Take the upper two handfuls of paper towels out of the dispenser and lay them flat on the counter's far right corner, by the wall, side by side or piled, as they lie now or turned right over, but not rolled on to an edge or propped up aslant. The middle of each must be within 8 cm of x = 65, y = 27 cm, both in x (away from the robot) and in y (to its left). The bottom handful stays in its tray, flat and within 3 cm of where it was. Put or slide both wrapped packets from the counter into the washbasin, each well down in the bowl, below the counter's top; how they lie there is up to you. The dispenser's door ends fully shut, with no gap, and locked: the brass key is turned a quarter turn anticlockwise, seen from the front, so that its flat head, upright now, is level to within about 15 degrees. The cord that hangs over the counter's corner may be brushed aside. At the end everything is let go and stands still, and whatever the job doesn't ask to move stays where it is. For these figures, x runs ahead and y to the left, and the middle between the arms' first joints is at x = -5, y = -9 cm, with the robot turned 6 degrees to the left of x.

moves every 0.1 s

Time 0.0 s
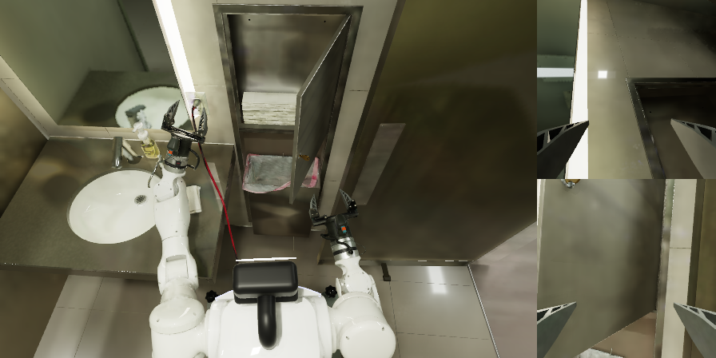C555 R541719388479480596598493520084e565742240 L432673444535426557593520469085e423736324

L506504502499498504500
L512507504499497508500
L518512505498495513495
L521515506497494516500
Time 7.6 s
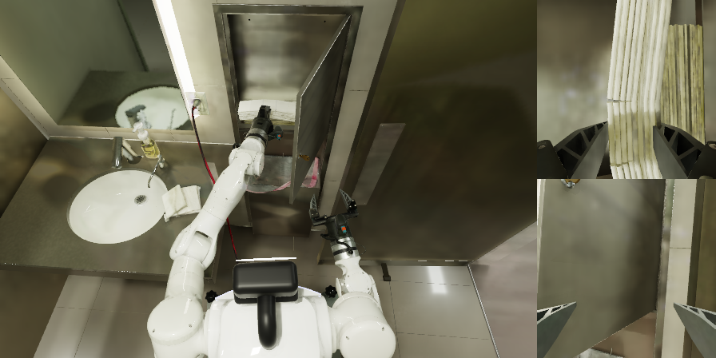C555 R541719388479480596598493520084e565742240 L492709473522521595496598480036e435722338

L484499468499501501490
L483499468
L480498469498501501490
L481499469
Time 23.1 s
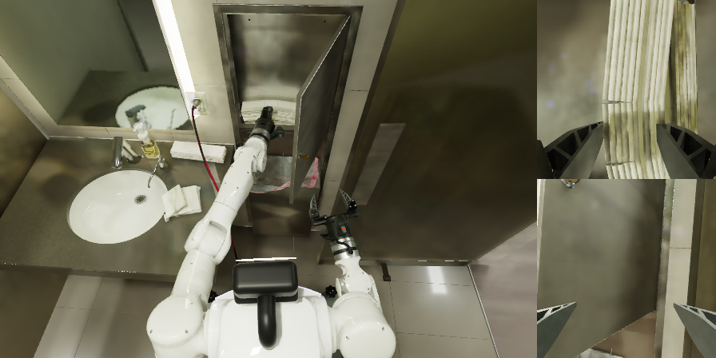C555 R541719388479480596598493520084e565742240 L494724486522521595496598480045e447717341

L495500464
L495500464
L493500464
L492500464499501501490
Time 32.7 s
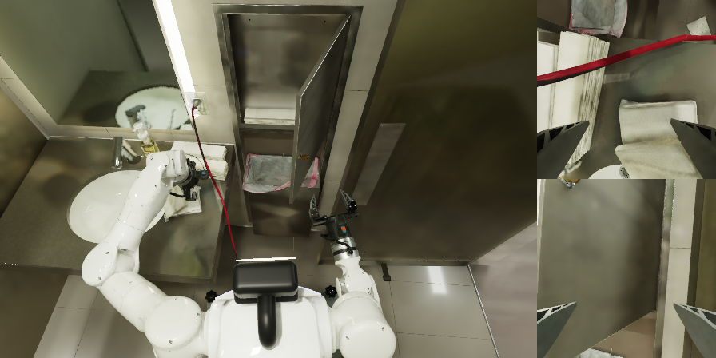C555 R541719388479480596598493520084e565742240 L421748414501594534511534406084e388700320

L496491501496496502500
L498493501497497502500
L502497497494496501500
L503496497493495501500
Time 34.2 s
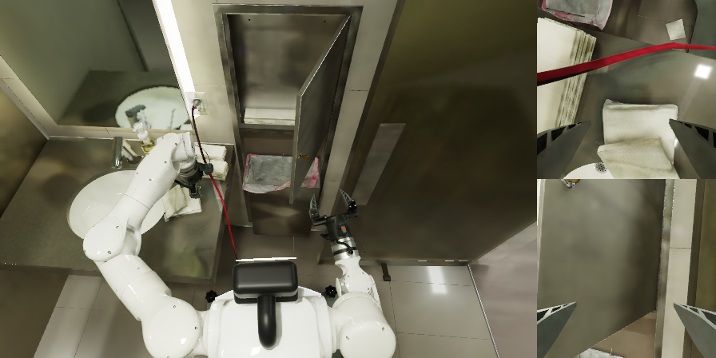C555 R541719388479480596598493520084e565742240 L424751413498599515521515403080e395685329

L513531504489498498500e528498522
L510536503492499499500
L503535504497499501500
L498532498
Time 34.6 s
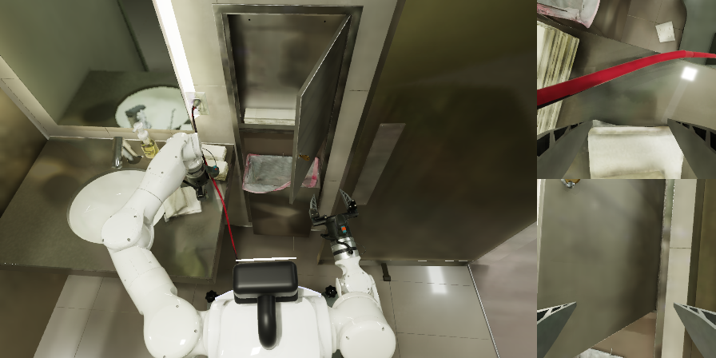C555 R541719388479480596598493520084e565742240 L427763415499600506523507403078e401686335

L493529495
L482516493e490496493
L475507491e485490489
L465498492
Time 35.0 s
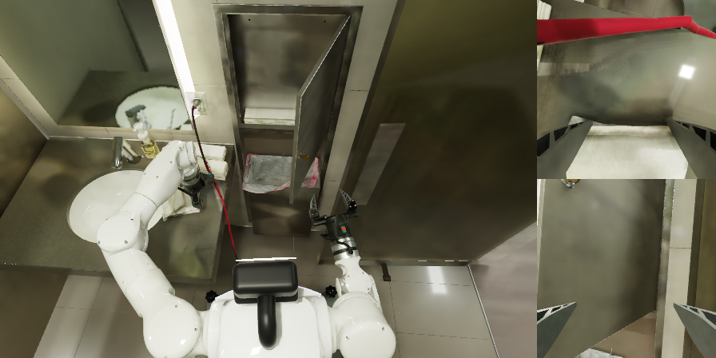C555 R541719388479480596598493520084e565742240 L420770411500600505522505403078e398687332

L465498492
L465500491
L465500490
L465500490e486492485
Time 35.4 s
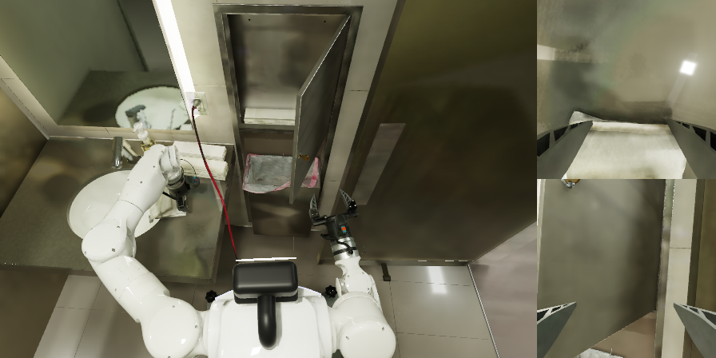C555 R541719388479480596598493520084e565742240 L407769407500600505522505403078e392686326

L465501489e487491486
L463499490
L464499491
L465500490
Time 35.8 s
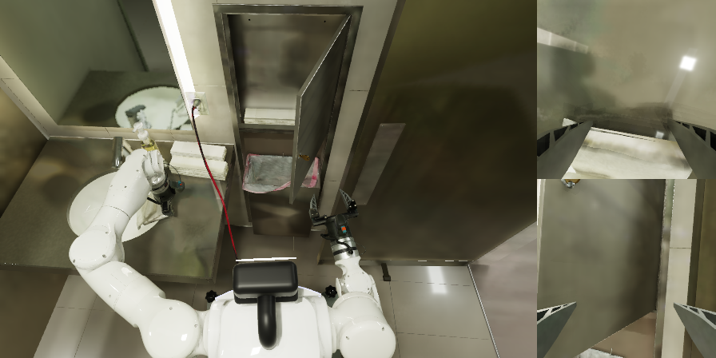C555 R541719388479480596598493520084e565742240 L394769403500600506522506403078e387684320

L464500489
L465500490
L465500490
L465500490
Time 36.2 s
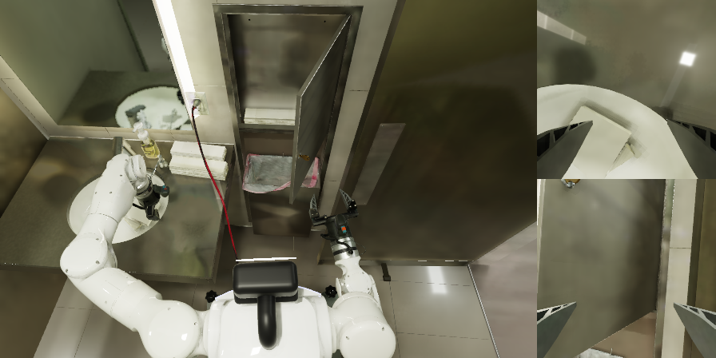C555 R541719388479480596598493520084e565742240 L380769399500600506522506403078e383684315

L464499490e494494491
L475485495504501501500e491490484
L484469502509502502500
L495453509514504502500
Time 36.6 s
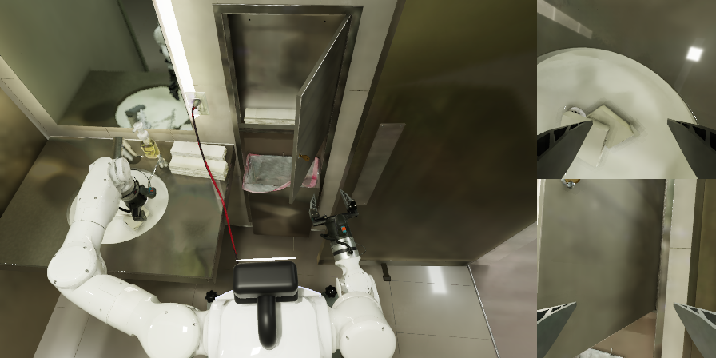C555 R541719388479480596598493520084e565742240 L372762397498599513520513403078e380681309

L499445511516504502500
L501463508511503501500
L500486503504501500500
hold
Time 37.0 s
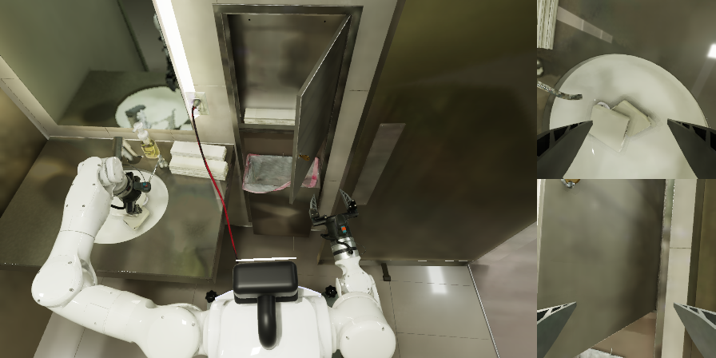C555 R541719388479480596598493520084e565742240 L372750399497597524516524404078e377680301

hold
hold
R498498508499498500487 L507491504502503503500
R496496515498496500487 L514482507505505506500
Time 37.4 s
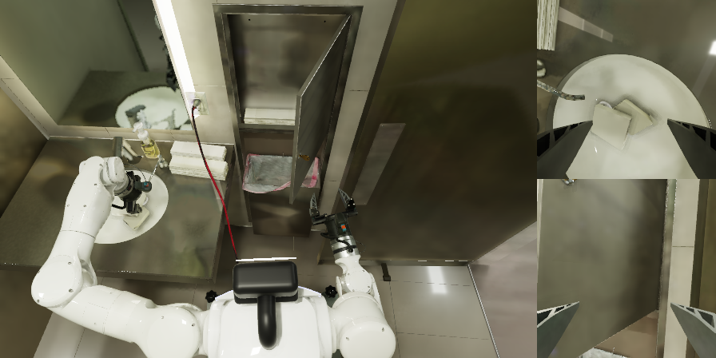C555 R540719390477481595597493522076e566743243 L373748400494596526513526404078e377679301

R496493521497495500471 L521474509506507507500
R496493523497495500477 L522471510507508508500
R497492521498495500487 L521472510507507508500
R497494521497495500476 L521473510507507508500
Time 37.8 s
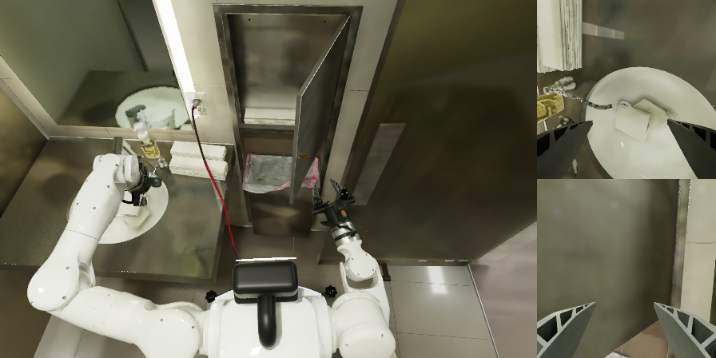C555 R538716399470486594595495530046e571747254 L381738404486593535500535406078e377677300

R496493523497495500477 L522472510507508508500
R496493521498495500487 L522473509506508507500
R496494521497495501478 L522473510506508508500
R495495523496495501480 L523471511507508509500
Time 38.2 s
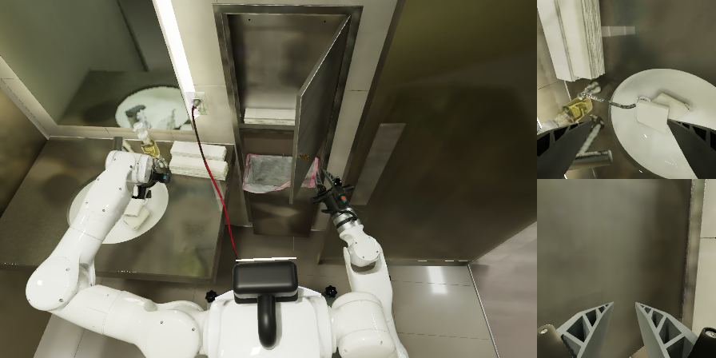C555 R536714408463490592593497537013e575749267 L388727408479587544486542410078e377675301

R495493522497495500490 L523473510506508508500
R494494521498495500492 L523473509506507507500e504485504
R493495522498495500493 L523472510507508508500e505484504
R493496521497496500500 L522470510507508508500
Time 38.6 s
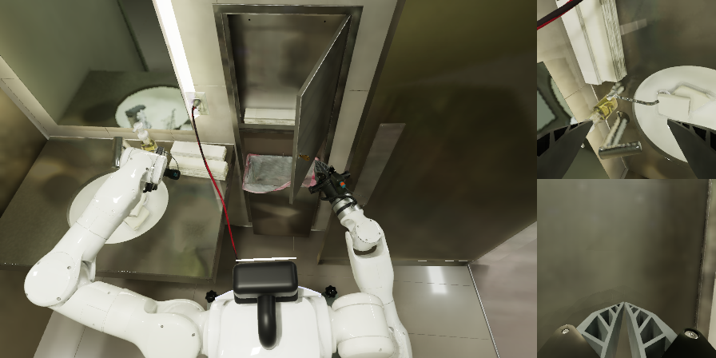C555 R533711416456493590590499544000e577750279 L397717412475581554472547416078e379671302

R491497519498497500500 L522471510507508508500
R488498517498497501500 L523472510507508509500
R487499515498497501500 L522473509506507508500
R485499514 L524474510506508508500
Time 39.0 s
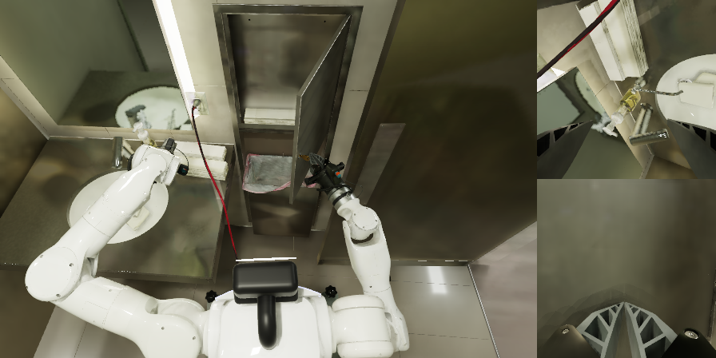C555 R529710422453495588588500547000e577750288 L403707415472574562460550423078e381667304

R482500513 L525473512507509510500
R484501510 L522478510506508508500e507484503
R483500512 L523481510507508508500e507484502
R479501516 L524478512508509510500
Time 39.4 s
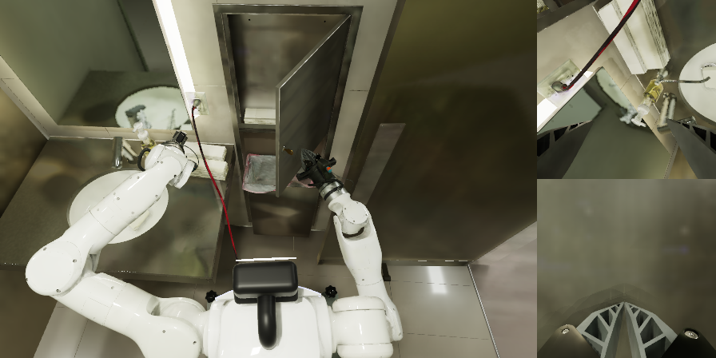C555 R521710427453495588588500547000e574750295 L413697421471563572444550434078e383662307

R476501518 L528481514508511512500
R477501519 L528486515509511512500
R479501521 L528492515509511512489
R480501522 L529496516508511512489
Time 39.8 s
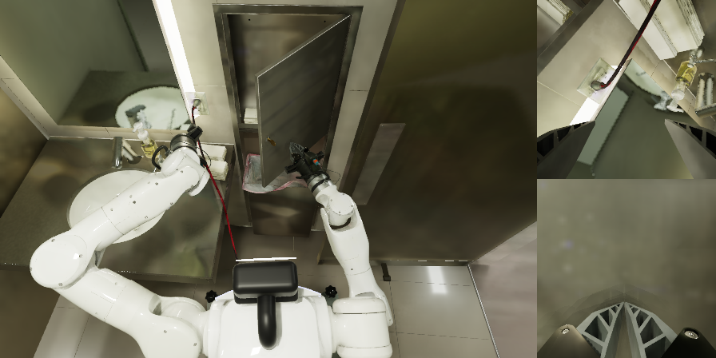C555 R511710435453495588588500547000e568750303 L423690428473547584427546450070e386660310

R482501523 L529499516508511512481
R483501524 L529499516508511512486
R484501525 L528500516508511512479
R485501526 L529499516508511513486
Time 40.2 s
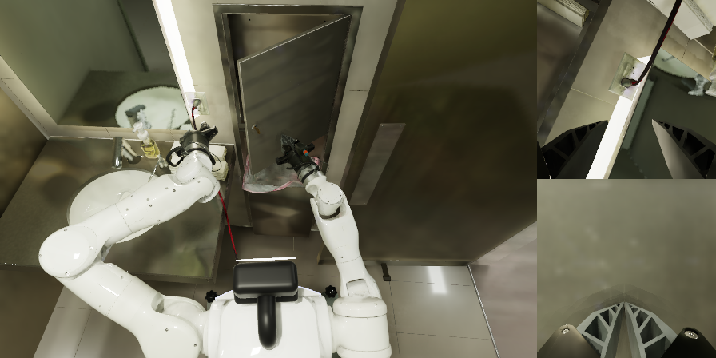C555 R504710444453495588588501547000e563748312 L433688435479531593413537468045e389659314

R487501526 L529500516508511513479
R488502527 L529499516508511512486
R489502528 L526500517507510511490
R490502528 L526499519507510511500
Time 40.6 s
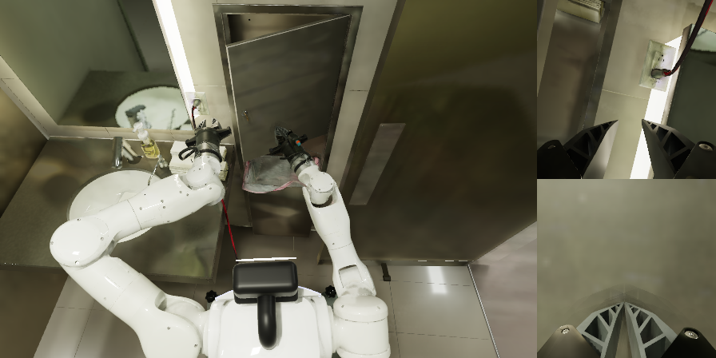C555 R499710455453494588588501547000e557744321 L444685442490517598404523486026e392658318

R492502528 L525500521507509510500
R493502528 L523501522506507508500
R495502527 L522502523504506507500
R496502526 L522501524504506506500
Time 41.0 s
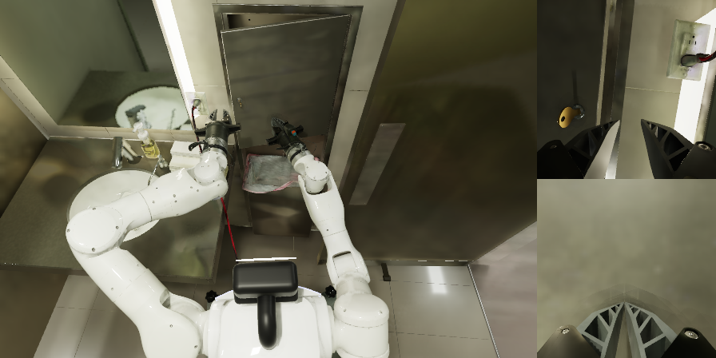C555 R496709466453494588588501547000e553738329 L453684452498508600401513497025e398658324

R497502525 L520501525503505506500
R498502524 L519503525503504505500
R499502522 L519502523503503504500
R499502519 L516504520502503503500
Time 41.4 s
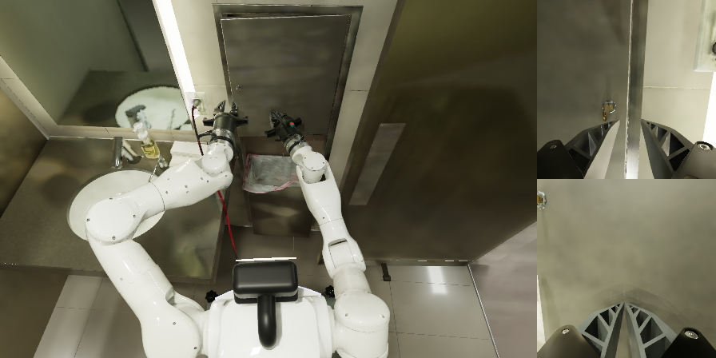C555 R495709475453494588588501547000e550732336 L460683462503503600400506503025e404659330

R499502515 L514502516501503503500e511509511
R499502508 L508502509
R500502503 L507502507501501501500
L508502508
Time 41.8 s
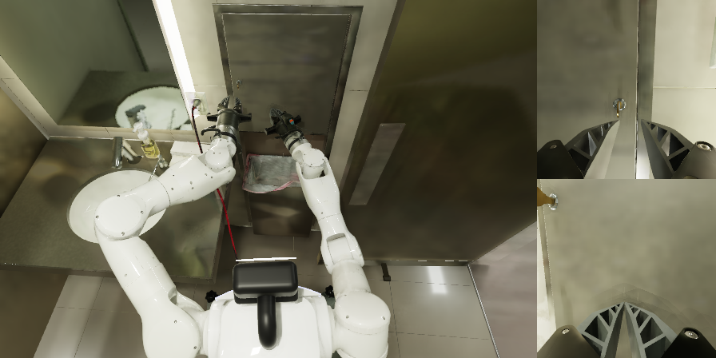C555 R495710478453495588588501547000e549729338 L462683465505502600400503505025e407661333

L508502508501502501500
L508502507
L506502506501501501500
L507502506
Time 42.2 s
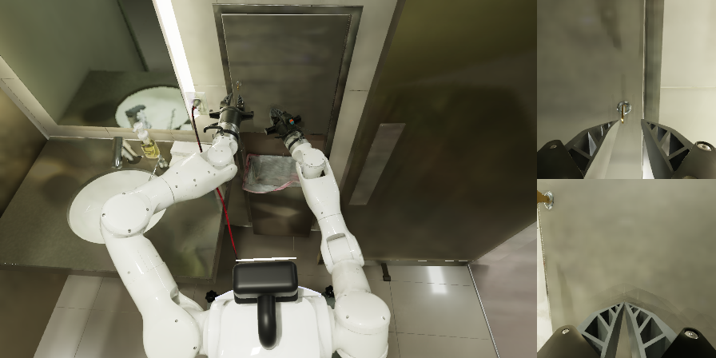C555 R495710478453495588588501547000e549729338 L464683469506501600400502506025e409662335

L507502506500501501500
L505502504
L504501502
L503502501
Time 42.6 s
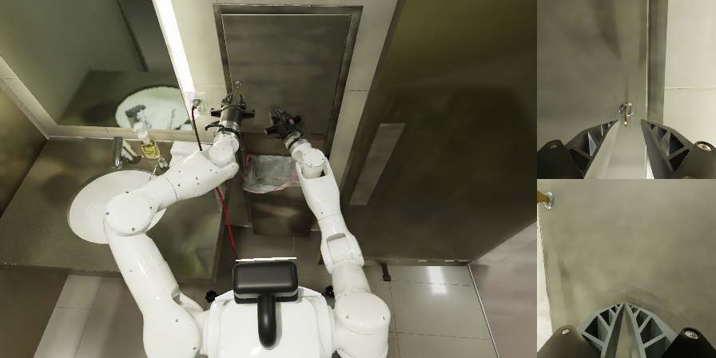C555 R495710478453495588588501547000e549729338 L465683470507501600400501507025e410662336

L503502500
L503502500
L502502500
L502501500
hold
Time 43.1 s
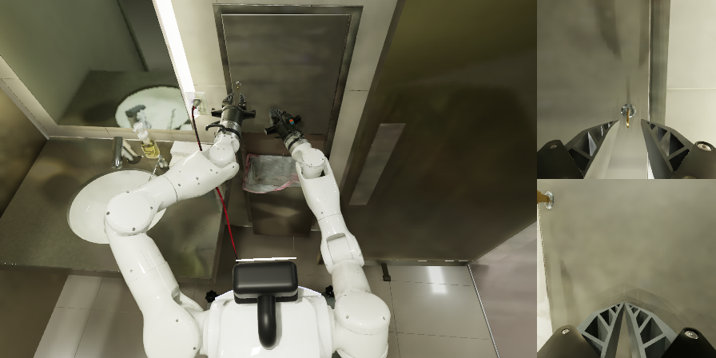C555 R495710478453495588588501547000e549729338 L466684470507501600400501507025e411662336

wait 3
L501500505500501500495
L503500510500501500495
L503500514500500500492
L504500514500500500492
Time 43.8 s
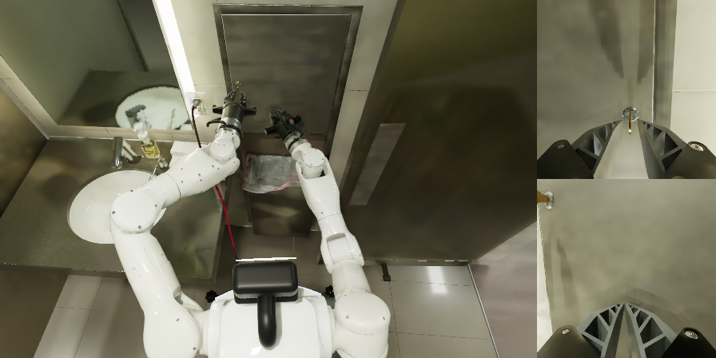C555 R495710478453495588588501547000e549729338 L467683475508501600400501508017e413663338

L503500512501500500492
L503500510500500500495
L502500506
L501499502500500500495
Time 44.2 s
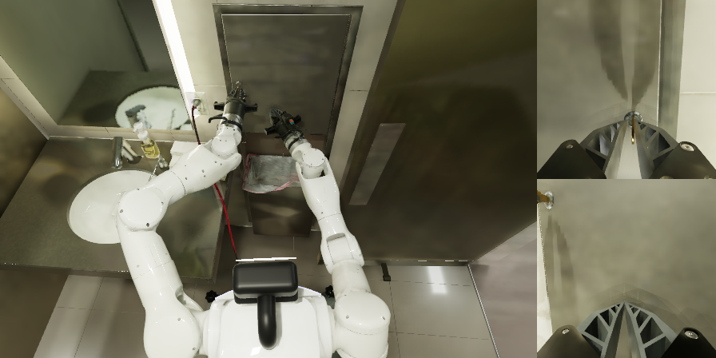C555 R495710478453495588588501547000e549729338 L468683478508501600400501508008e416664340

L500500500500500500495
L500500500500500500495
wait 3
L501500501500500500506
L502500503
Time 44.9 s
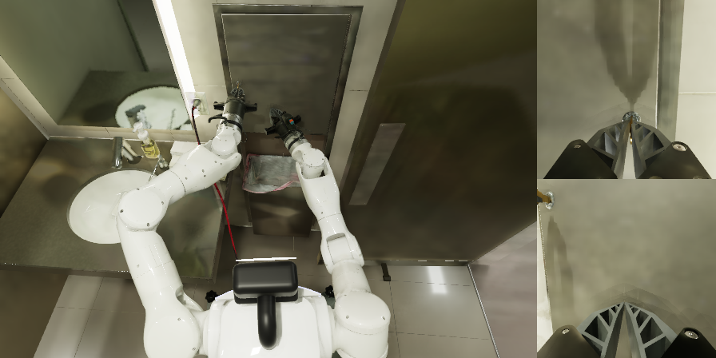C555 R495710478453495588588501547000e549729338 L467683478507501600400501507003e416665340

L502500503
L502500503
L502500503
L502500503
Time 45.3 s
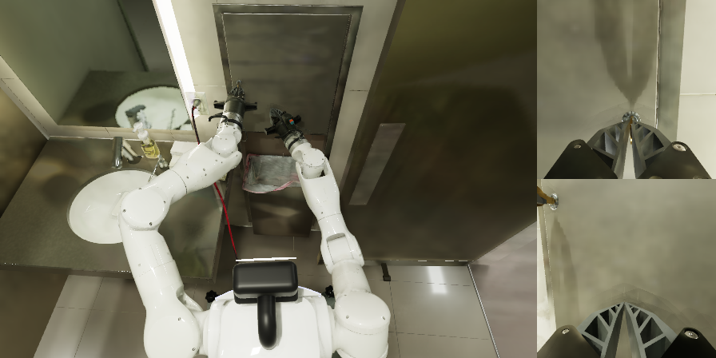C555 R495710478453495588588501547000e549729338 L467683480507501600400501507003e417665340

L502500503
L502500503
L502500503
L502500503
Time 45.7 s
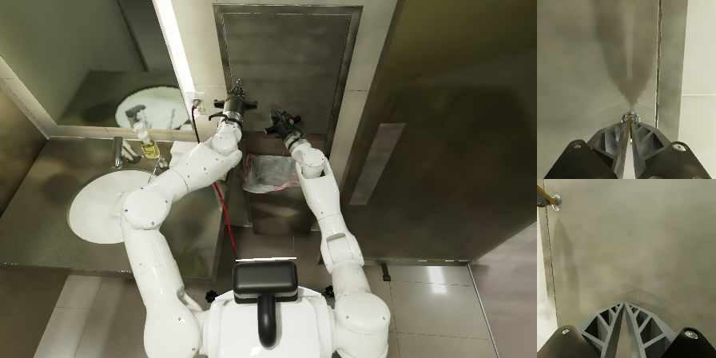C555 R495710478453495588588501547000e549729338 L467683481507501600400501507003e418666341

L502500503499500483500
L502500501497500465500
L502501500495501452500
L502501500495501446500
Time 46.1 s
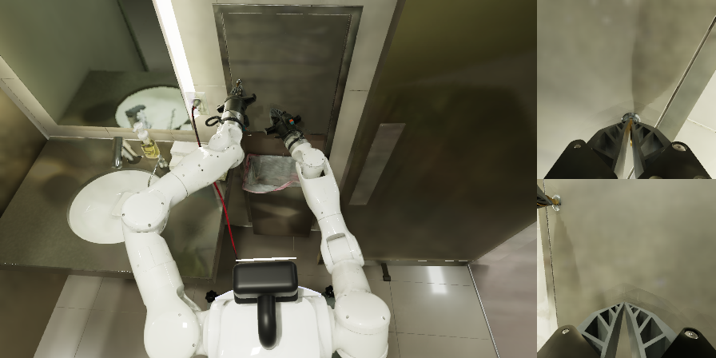C555 R495710478453495588588501547000e549729338 L467683481507501600415553506003e415674342

L502501500495501445500
L502501500494501445500
L502502500495501449500
L502502500495500454500e505541501
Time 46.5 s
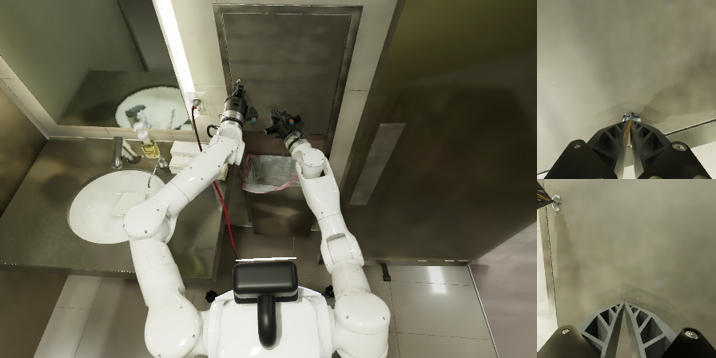C555 R495710478453495588588501547000e549729338 L467683481508500600476597502003e414688342

L502502500496500468500e506532500
L502502500498500478500
L502501500499500489500
L502501500
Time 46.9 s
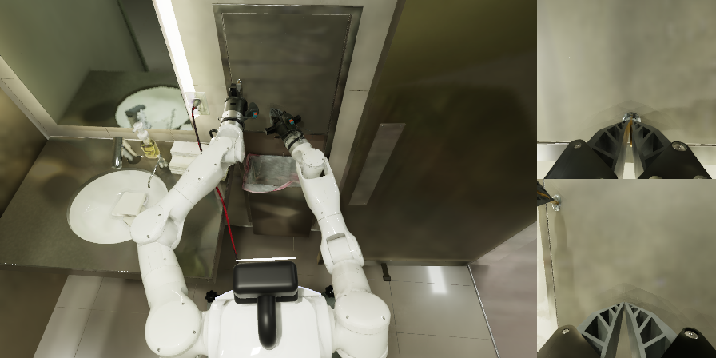C555 R495710478453495588588500547000e549729338 L467683481507500600502600500003e416696342

L502501500
L502500500
L502500500
L502500500
L502501500
L502501500
R501500497 L502500500500501500516
R502500495 L502500500500501500516
R505501491500500500516 L500501496500500500524
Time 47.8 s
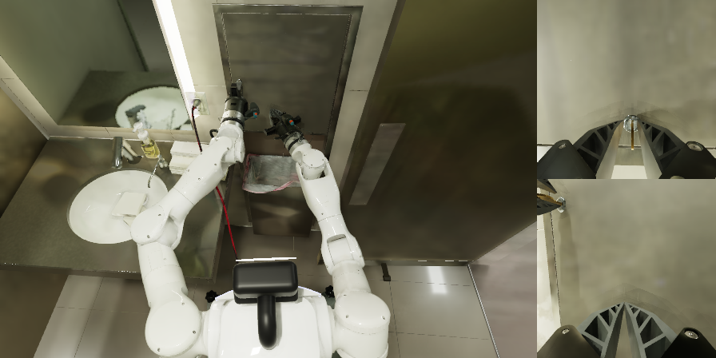C555 R495710476452495588588500548002e549730337 L468683481508499600503600500020e415696342

R508501488500501500516 L499501492500500500515
R510501486500501500528 L497501485500500500522
R508500486500500500518 L494502482500499501515
R508500488500500500509 L495502483500500501508
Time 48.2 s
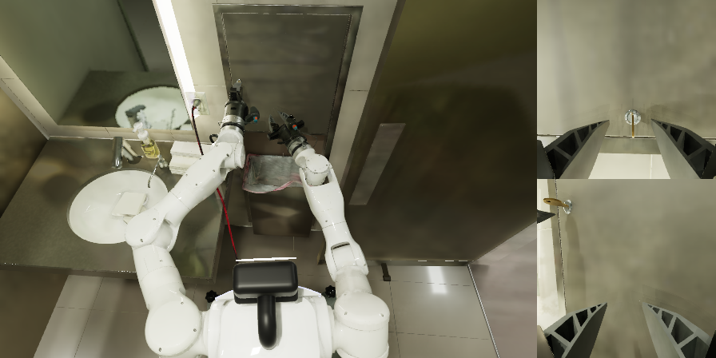C555 R498711471453495588588500547031e552735333 L468683475508499600503600501045e412697340

R506499490 L496502486
R504500495 L496502492
R504500496500501501515 L497502493499500500510
R505500494500501501515 L497502493499499500509
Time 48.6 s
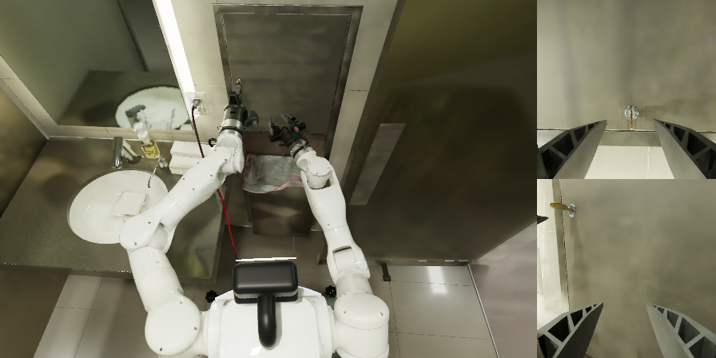C555 R499710469453495588588500547037e554736331 L467683472508499600503600500050e409697339

R505501493500500500509 L496501493500499500505
R506500494 L497501493
R505501494 L496501493
R504501494 L497501493
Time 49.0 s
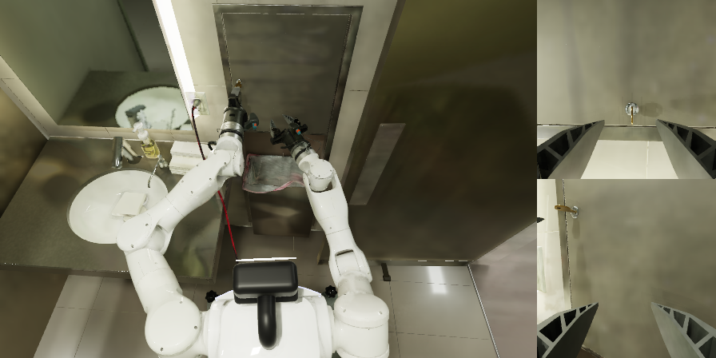C555 R501711466453495588588500547046e555738329 L467683469508499600503600501055e407698337

R503501496 L497501495
R503500499 L497502498
R502500500 L497502500
R502500500 L498502500
R502500500 L498501500
R502500500 L498501500
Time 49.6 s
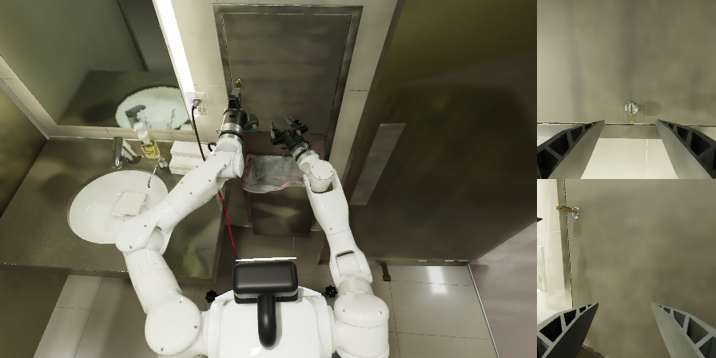C555 R501711466453495588588500547046e556739328 L467683468508499600503600500055e406698337

L498501500
hold
hold
hold
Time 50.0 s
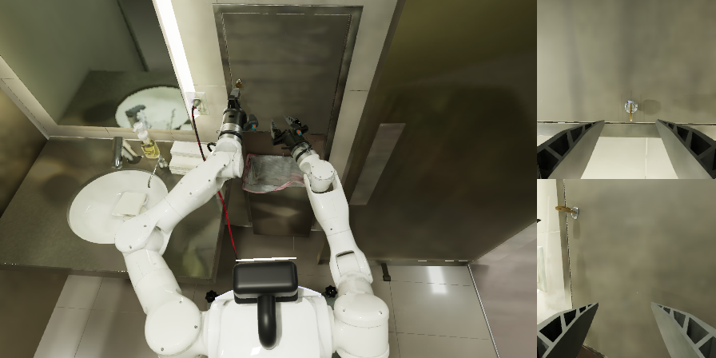C555 R501711466453495588588500547046e556739328 L466683468507499600503600500055e406698337

hold
hold
hold
hold
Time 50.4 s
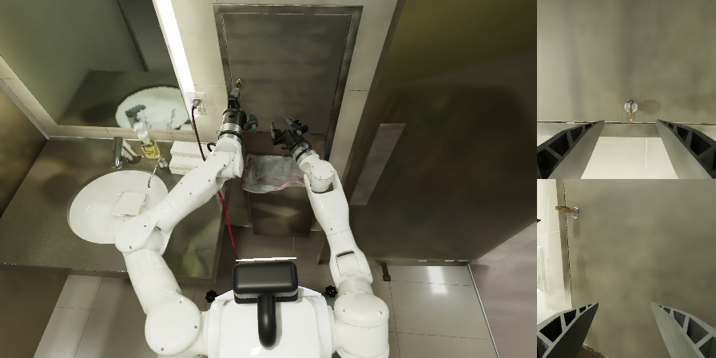C555 R501711466453495588588500547046e556739328 L466683468507499600503600500055e406698337

hold
hold
hold
hold
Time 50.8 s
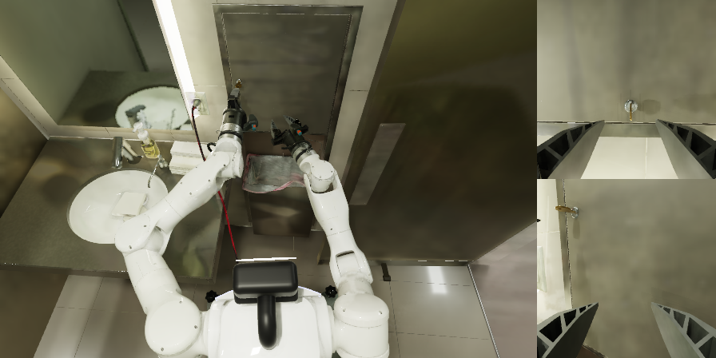C555 R501711466453495588588500547046e556739328 L466683468507499600503600500055e406698337

hold
hold
hold
hold
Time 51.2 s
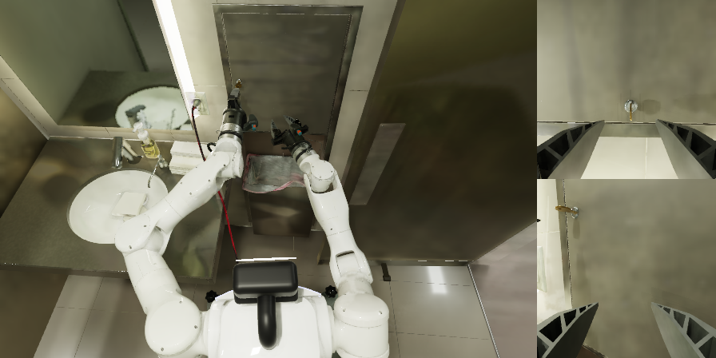C555 R501711466453495588588500547046e556739328 L466683468507499600503600500055e406698337

done
